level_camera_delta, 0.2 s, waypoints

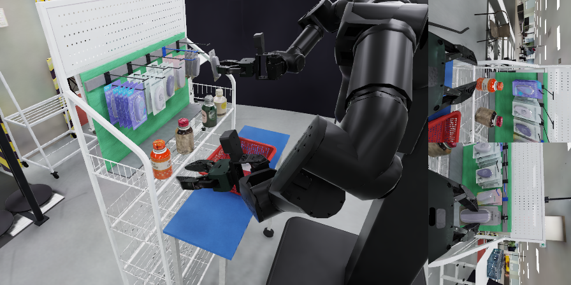R 13 372 1164, -93 9 36, 36 0 93, 37. L -94 530 659, -86 30 41, 43 0 90, 50. Camera 618, 0 54 84, 100 0 0

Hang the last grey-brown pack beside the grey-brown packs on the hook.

R494498507501502502486 L500500500500500500501
